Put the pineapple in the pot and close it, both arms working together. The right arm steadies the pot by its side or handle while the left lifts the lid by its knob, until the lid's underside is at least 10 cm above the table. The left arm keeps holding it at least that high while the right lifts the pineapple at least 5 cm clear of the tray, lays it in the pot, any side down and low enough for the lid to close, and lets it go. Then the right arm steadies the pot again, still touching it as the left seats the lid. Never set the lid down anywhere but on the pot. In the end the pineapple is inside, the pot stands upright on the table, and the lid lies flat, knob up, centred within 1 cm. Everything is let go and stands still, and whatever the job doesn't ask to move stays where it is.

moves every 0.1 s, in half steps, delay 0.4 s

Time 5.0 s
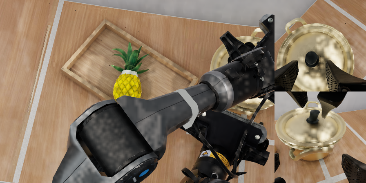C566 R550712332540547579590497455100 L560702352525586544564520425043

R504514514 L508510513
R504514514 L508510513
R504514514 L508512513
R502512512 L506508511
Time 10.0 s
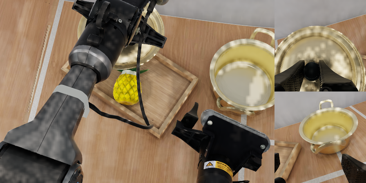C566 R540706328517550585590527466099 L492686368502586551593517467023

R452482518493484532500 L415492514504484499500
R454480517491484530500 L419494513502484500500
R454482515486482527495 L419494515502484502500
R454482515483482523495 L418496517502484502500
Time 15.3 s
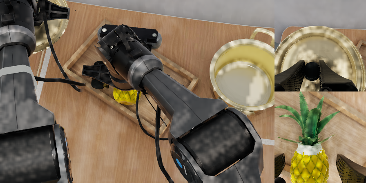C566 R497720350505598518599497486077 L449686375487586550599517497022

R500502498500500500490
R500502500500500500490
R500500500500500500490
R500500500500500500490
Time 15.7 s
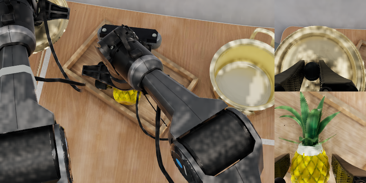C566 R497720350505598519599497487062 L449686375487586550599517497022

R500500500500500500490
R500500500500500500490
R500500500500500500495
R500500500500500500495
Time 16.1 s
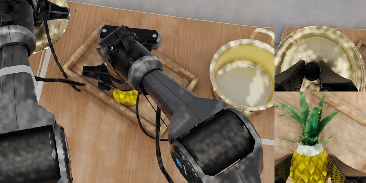C566 R497720350505598519599497487054 L449686375487586550599517497022

R502468502502500502495
R504434501502500502505
R514398502507500503500
R525372502511500506500
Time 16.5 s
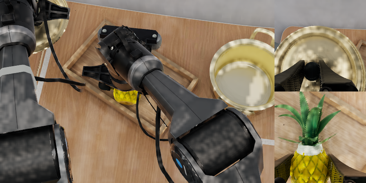C566 R497720350505598519599497487053 L449686375487586550599517497022

R551376502511498506500
R577392500509498505500
R590430496
R594460491500496498500
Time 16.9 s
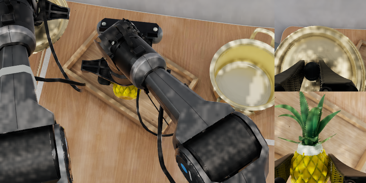C566 R498709351503597522599499487053 L449686375487586550599517497022

R588484490
R587492488
R590492490
R584492493500498500500
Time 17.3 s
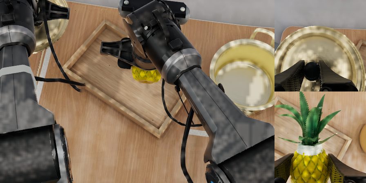C566 R511695351501596526599502488053 L449686375487586550599517497022

R583492497
R585494499504498499500
R583494499
R583498497
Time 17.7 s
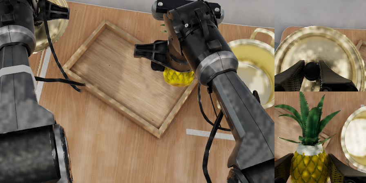C566 R526695349503597523599500489053 L449686375487586550599517497022

R579498498506500499500
R571500499
R555498499
R545498501
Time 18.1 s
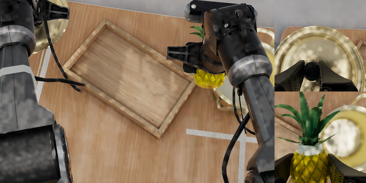C566 R540696349503597523599499489053 L449686375487586550599517497022

R536498500
R531498501
R527498502
R523496502
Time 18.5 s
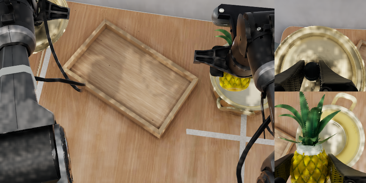C566 R550698348504597524599499489053 L449686375487586550599517497022

R520496501
R518498501502500500500
R518498501
R518498501
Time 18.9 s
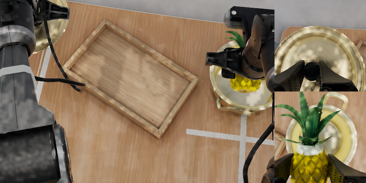C566 R554699348504597524599499489053 L449686375487586550599517497022

R512498502
R508498501
R504496501
R502496502
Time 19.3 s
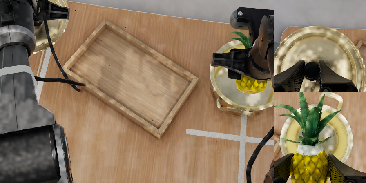C566 R557699348504597524599499489053 L449686375487586550599517497022

R502496502
R502496502
R502496502
hold
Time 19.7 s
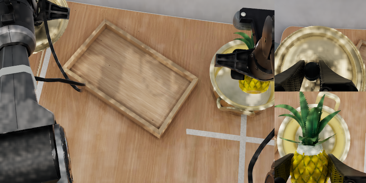C566 R558699348504597524599499489053 L449686375487586550599517497022

hold
hold
hold
R501516504494502501500
R501536506484502501500
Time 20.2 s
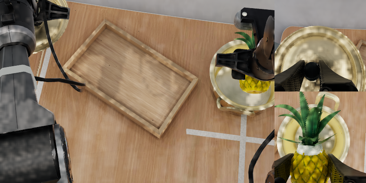C566 R558699348504597524599499489053 L449686375487586550599517497022

R501550506484502501500
R500558500486502500500
R497560496492500501500
R498560498
R500558498
R500554498
R500552498
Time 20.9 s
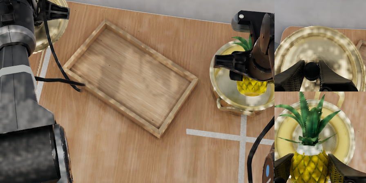C566 R558707349503598518599499489053 L449686375487586550599517497022

R500550498
R502536498496502499514
R502522498496502501514
R499512496496502501508
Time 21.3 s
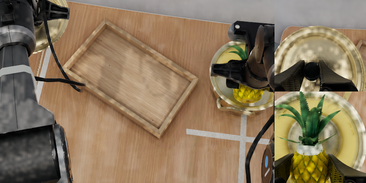C566 R558715349503598518599499489053 L449686375487586550599517497022

R499508496
R499508496
R499508496
R500478498
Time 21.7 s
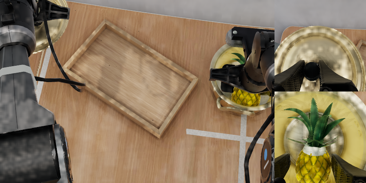C566 R558718349503598518599499489066 L449686375487586550599517497022

R500446498
R500442498
R497426494509504505500 L522500497500504500500
R494418491518506509500 L541500493500510500500
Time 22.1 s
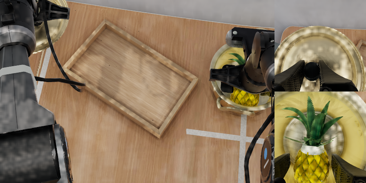C566 R558719349503598518599499489066 L449686375487586550599517497022

R492426489529512516500 L563502488500514500500
R491444483533514519500 L578500483502518500500
R489462480536516521507 L582498483502518500500
R487468482539518518507 L582496483504516499500
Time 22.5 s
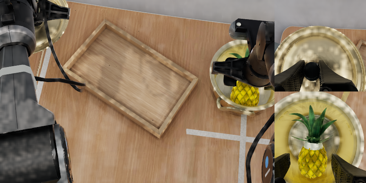C566 R558708349502598522599501487066 L451686375488586550598517495022

R485468480543520517506 L583496485504516499500
R484470478545520515500 L583496485504516499500
R484476476545522513505 L581496485504518499500
R486478476544522511500 L580496483504518499500
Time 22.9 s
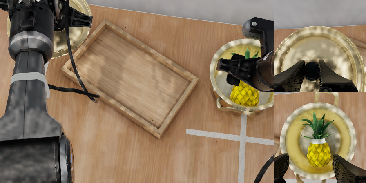C566 R556701345494592539596516478072 L464687373494586550597516484022

R486484476544524507505 L580496483502516500500
R484486474543524505500 L580496483504516499500
R482490475543522503500 L580496483502516500500
R483494472543522501500 L580498481502516500500
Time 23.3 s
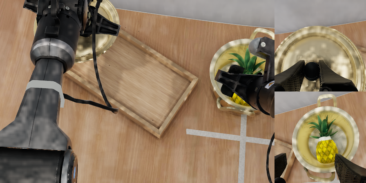C566 R553698340493579560591530471078 L477687370499586551595516474022

R485500472538520494506 L580498481502518500500
R488502474535516490506 L580498481502518500500
R492508473526512484506 L580498483502516500500
R492512473521510478500 L581500485502516498500
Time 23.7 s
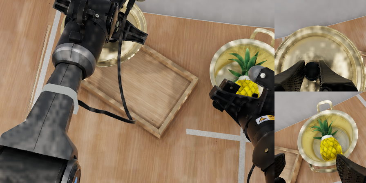C566 R550698335500564577585540467081 L491687368504586551592517465022

R492520477511508468506 L581500485500516498500
R497530478502508463505 L577502488500516500500
R502522486497506470500 L555502491500512500500
R505524491493506471500 L547502490500510500500
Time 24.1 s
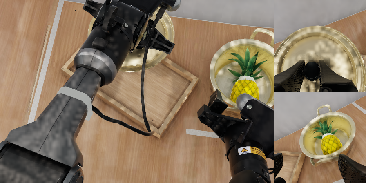C566 R547700330510550586586540467090 L504686365509586551588517455022

R504524497492506473500 L543502491500508500500
R502522500492504473500 L543500491500508500500
R500514502495504479500 L537502492500506500500
R499508506495504481505 L529502493500506500500
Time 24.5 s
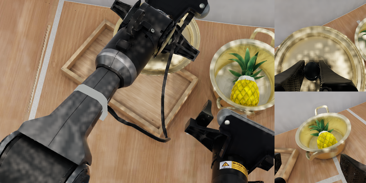C566 R547705327521548585590525463094 L514687364514586550584517448022

R499506506496504485505 L525502494
R499504506497504484500 L523500494500504500500
R499504506498504486500 L521500495
R499504506498502486500 L521500495500504500500
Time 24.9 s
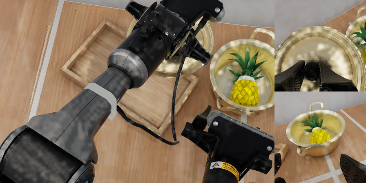C566 R548708327530549582591512459097 L520687363516585549581517445022

R497504507498502486500 L521500495
R497504507498502488500 L517500495500504500500
R497500505499500492500 L512502496
R496498503 L506500497
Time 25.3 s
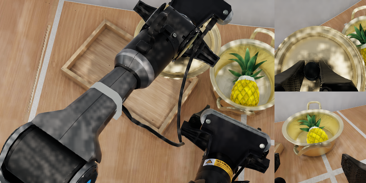C566 R548710328536548580590505456099 L524687362517585549580517443022

R496496503 L506500497
R496496503 L506500497
R496496503 L506500497
R496498503 L504500497
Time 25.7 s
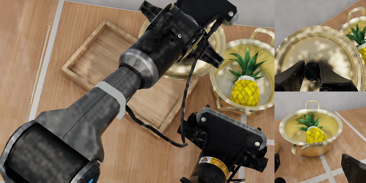C566 R548711328539548578589500455099 L525687362518585549580517442022

R496498503
hold
hold
hold
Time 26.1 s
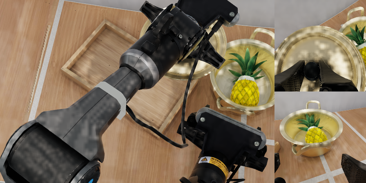C566 R548710328539548579590500456099 L526687362518585549579517441022

hold
R507510517
R516520536500502500500
R517524544
R515524544
R512524537
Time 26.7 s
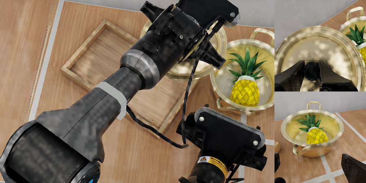C566 R548711329539547579590498456099 L526687362518585549579517441022

R511524533
R505518519 L530504495500504502500
R502512510 L559508491500510502500
R500506502 L557508491500510502500
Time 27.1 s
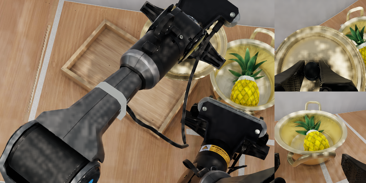C566 R551714336541546579589497455099 L526687362518585549579517441022

R500506500499502504495 L563508490500510500500
R500506500499502504495 L569508489500512502500
R500506500499500504490 L573508488500512502500
R502504498498500502490 L577510488500514502500
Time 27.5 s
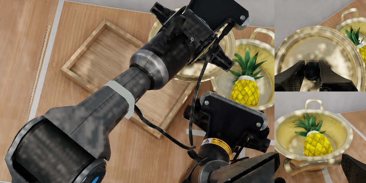C566 R552716338540546579590498456099 L533688360519586548576518438022

R500502498498500502490 L579510487500512502500
R500502498498500500490 L575508488500512502500
R502500498500500500490 L575516488502512502500
R502498500500500500490 L573524488502512502500
